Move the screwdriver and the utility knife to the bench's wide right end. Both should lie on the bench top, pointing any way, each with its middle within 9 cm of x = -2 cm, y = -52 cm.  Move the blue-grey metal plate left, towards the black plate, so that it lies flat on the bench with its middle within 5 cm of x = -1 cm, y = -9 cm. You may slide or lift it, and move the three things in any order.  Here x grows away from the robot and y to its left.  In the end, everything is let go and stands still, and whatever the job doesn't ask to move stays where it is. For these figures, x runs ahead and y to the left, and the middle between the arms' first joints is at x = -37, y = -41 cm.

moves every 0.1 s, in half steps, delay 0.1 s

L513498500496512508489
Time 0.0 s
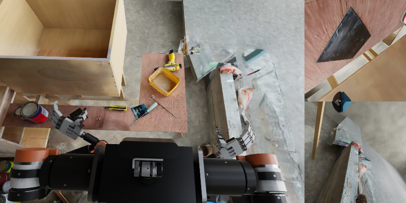C564 R619762330501560580400500501142e621756243 L380762358502562579400501502144e374757272

L523494499494522514488
L516496499495518512505e483500459
L518498498493520513494e482500455
L522498495490524514492
L516498497493518513500
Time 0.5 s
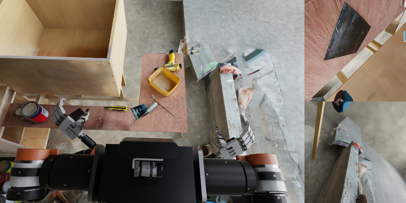C564 R619762330501560580400500501142e621756243 L385760358509566574403491520124e369756265

L516498499495518512494
L525496499494524514493
L518496498493520513500
L516496499493518513493
L523494499492524515492e464486478
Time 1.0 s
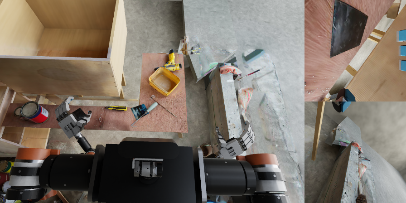C564 R619762330501560580400500501142e621756243 L391759358515572568410481539111e359753262

L518496498495520512500e471488475
L514498498495518512494
L523496499492522515493
L516496499493518513500
L516496499493520513493
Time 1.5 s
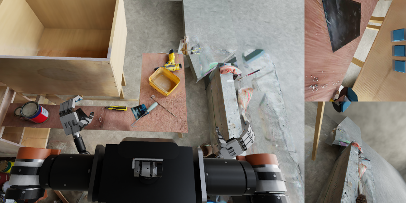C564 R619762330501560580400500501142e621756243 L397758358518578560423474557093e350749259

L523494499492524515492e465478484
L516494499495518512500e477484480
L515498500495518512494
L523496501492524515493
L517494501495518512500e515500426
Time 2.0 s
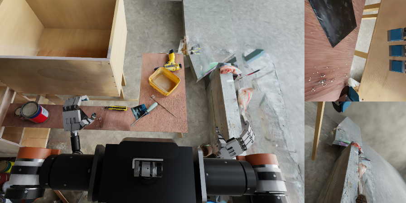C564 R619762330501560580400500501142e621756243 L403756358520583552440469574079e344745255

L510500497493516511493
L520496498492524515492
L510500497493516511500
L508502500493514511500
L519496500492522515500
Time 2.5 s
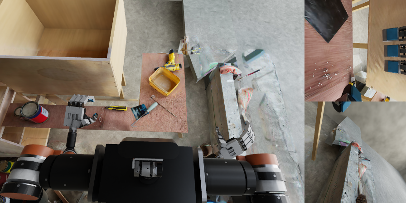C564 R619762330501560580400500501142e621756243 L409754357519588543460467585066e358748234

L509498501493514513500e583518484
L509500503494514514500
L523496501492524515500
L515494502496518514500
L515494502496518514500
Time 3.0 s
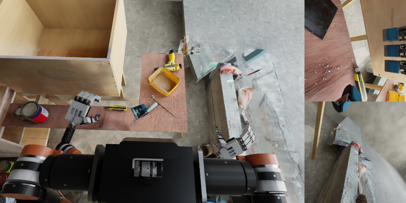C564 R619762330501560580400500501142e621756243 L414753357516593534481469593066e370752233

L523494501492524515500
L516496503496518514500
L516496503498518515500
L523494501495524516500
L517494501496520514500
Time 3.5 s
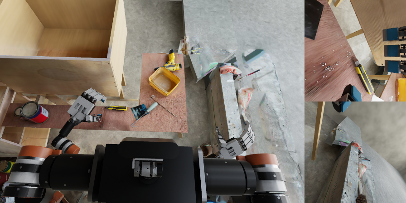C564 R619762330501560580400500501142e621756243 L420752357511596526503474596066e357751245

L515496502496520514500
L523494501493524517500
L516494503496518514500
L514494504498518513500
L521494502494522514500
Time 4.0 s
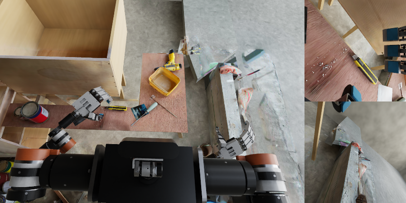C564 R619762330501560580400500501142e621756243 L426751357503598519525480595067e340743264

L516494503496520514500
L514494504498518513500
L516496503497518511500
L514496504497516511500
L511494503497512511500
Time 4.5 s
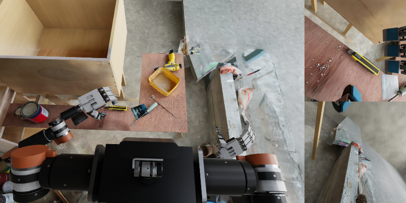C564 R619762330501560580400500501142e621756243 L431750357496599514543489589067e330730283

L509494503499512509500
L508496506499512509500
L509496503498510507500
L509496503498510507500
L507498502498510507500
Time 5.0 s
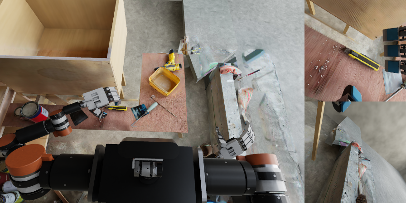C564 R619762330501560580400500501142e621756243 L434749357490599512554495584067e327718295

L506496505499508504500
L505498503499506504500
L504498501499504504500
L505496503499504503500
L505498503499506503500
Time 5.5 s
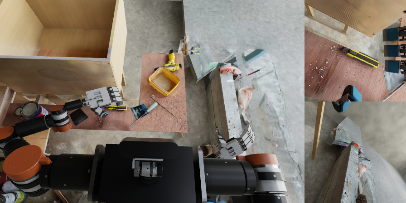C564 R619762330501560580400500501142e621756243 L436748357487598511559499581067e328710302

L503498501499506504500
L503498501
L505498503499504503500
L504500501499506503500
L503498503501504504500
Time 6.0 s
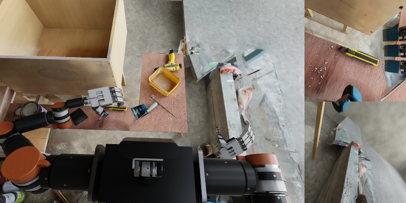C564 R619762330501560580400500501142e621756243 L437748357485598511563501578067e328705306

L504498501499504503500
L504498501499504503500
L503498503499504504500
L504498501
L504498501499504503500e506502506
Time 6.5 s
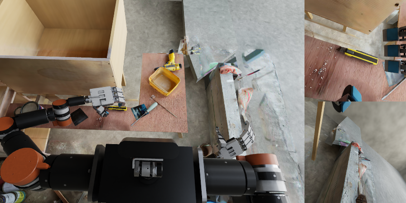C564 R619762330501560580400500501142e621756243 L438747357482598510566504575067e330700309

Le506504506
L498504507
hold
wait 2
L503502503e503502503
L517510507503498503500e514512510
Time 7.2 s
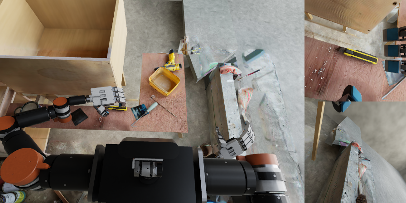C564 R619762330501560580400500501142e621756243 L439747357481598510567505574067e331701311

L535520512506494505500e529526520
L553526517507492502500e541542525
L568526516506490500500e555554527
L579522517508484498500e567564525
L586516515506480494500e576576516
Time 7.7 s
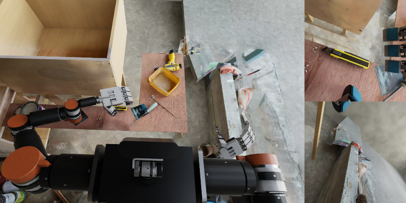C564 R619762330501560580400500501142e621756243 L452753362478596514560502580067e342711316

L590508507503476489500e584580507
L583500505500474487500e587580496
L572496502498472486500e588578485
L561494500493470483500e583570476
L548496500491470484500e575560472
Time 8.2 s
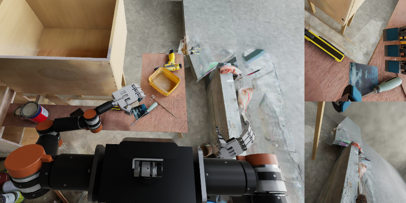C564 R619762330501560580400500501142e621756243 L472753365485598511538495592067e363730316

L535498497489474487500e564548471
L522498495491480490500e549534474
L511500496494488494500e529520485
L506500498e511508494
hold
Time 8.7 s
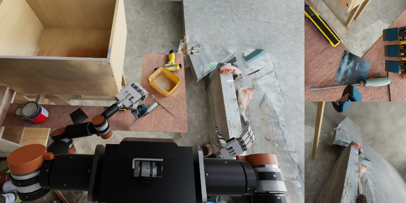C564 R619762330501560580400500501142e621756243 L479753365493600502520499598067e376740310

hold
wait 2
L505510503498496501500e511500501
L523536505490486503500e539502503
L545560509487474504500e573500504
L561564508489464504500e597498503
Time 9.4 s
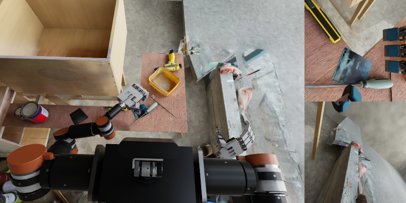C564 R619762330501560580400500501142e621756243 L482758366492600496511505599067e382740310

L566550509496458501500e612492496
L566522509505458496500e612486490
L559496509514462491500e602482485
L548478506516472491500e581482483
L530480501513484494500e548488487
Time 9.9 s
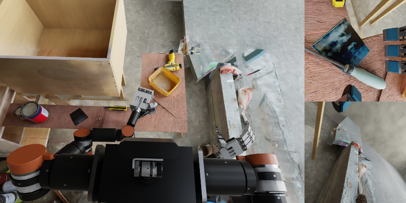C564 R619762330501560580400500501142e621756243 L497765369498600496474503597068e408738309

L512490498506494498500e519496494
hold
hold
hold
hold
L501510502500502500513
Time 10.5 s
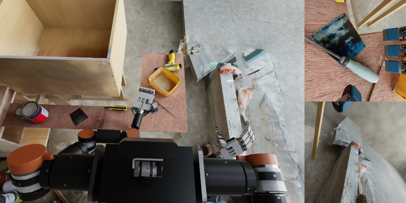C564 R619762330501560580400500501142e621756243 L500763369500600500470500595068e414737307

L504520505500502500513
L501526504500500500507
L500526500
L500528500e499494509
L500528500e497492511
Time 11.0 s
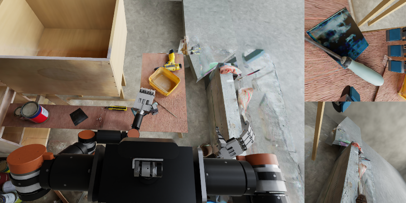C564 R619762330501560580400500501142e621756243 L500769370501600500470501595078e413737306

L499526503
L498518501501500502477
L497508499501500502477
L500512500500500500482
L500518500500500500480
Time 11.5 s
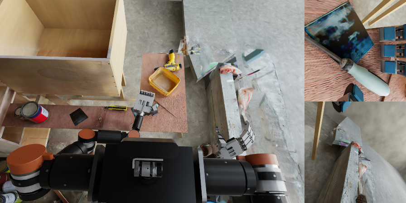C564 R619762330501560580400500501142e621756243 L500774370500600500470500595044e413737307

L500512500500500500489e499494509
L500504500500500500492e498490513
L501500502500500500476
L500500500500500500482
hold
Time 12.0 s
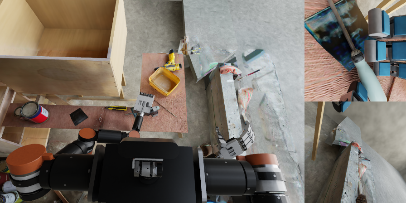C564 R619762330501560580400500501142e621756243 L500776370500600500470500595001e413736308

hold
hold
L500488500
L500476500
L500472500
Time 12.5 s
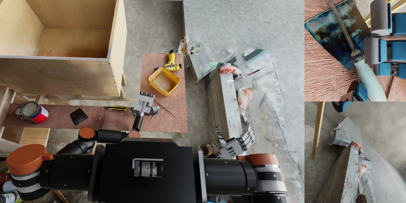C564 R619762330501560580400500501142e621756243 L500775370500600500470500595000e413735309

L500472500
L501482502
L501482502
L500474500e500484519
L502470499e498480521
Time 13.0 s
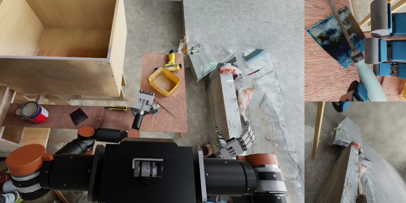C564 R619762330501560580400500501142e621756243 L500768370500600500470500595000e413734310

L501470502
L500482500
L502494499
hold
hold
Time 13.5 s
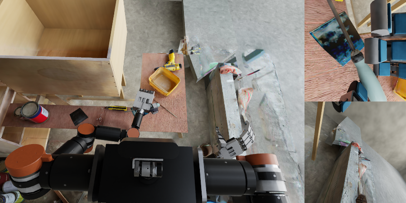C564 R619762330501560580400500501142e621756243 L500764370500600500470500595000e413731313

hold
L509500495500504500500e498500501
L532500482500516500500e499502498
L560500464497530499500e500506494
L579500446497540499500e503508491
L587498431497548499500e505510488
L584496421500550500500e505510488
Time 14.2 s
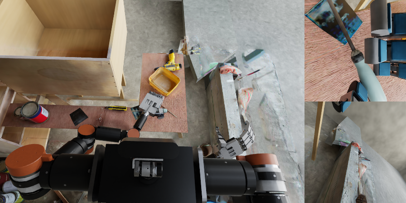C564 R619762330501560580400500501142e621756243 L515764360500600499496501600000e414732312

L575496418502548499500e505508488
L561496422502542499500e505508488
L543496438500532500500e503506491
L524496463500520500500e503504495
L508498487500508500500e499502498
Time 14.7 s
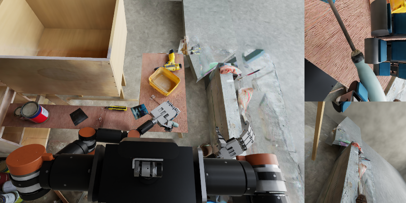C564 R619762330501560580400500501142e621756243 L531763341500600500533500594000e414734309

hold
hold
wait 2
L500512500
L500524500
L498530501
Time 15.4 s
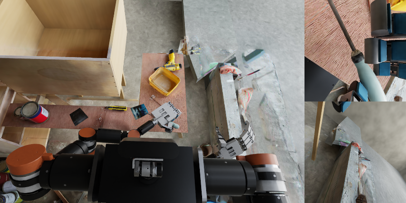C564 R619762330501560580400500501142e621756243 L532764340500600500535500594000e414735309

L498530501
L500528500e500496506
L500528500e500494508
L499528503
L498522501
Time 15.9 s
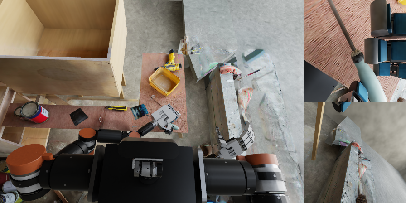C564 R619762330501560580400500501142e621756243 L532772340500600499535500594000e414735308

L498516501
L500514500
L500506500502498499528
L500500500502498499528e501490510
L500494500500500500529e501486516
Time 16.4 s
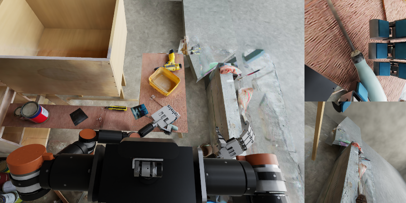C564 R619762330501560580400500501142e621756243 L532775340500600500535500594019e414736308

L499490503501502502517
L500482500500500500508
L500474500
L500472500
L500472500
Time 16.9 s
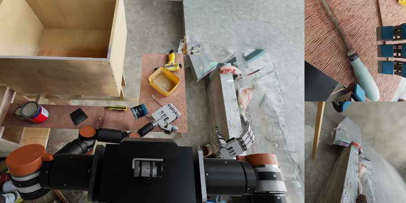C564 R619762330501560580400500501142e621756243 L532770340500600500535500594041e414733310

L500470500
L500470500e502480518
L502476499e502480518
L501488502
hold
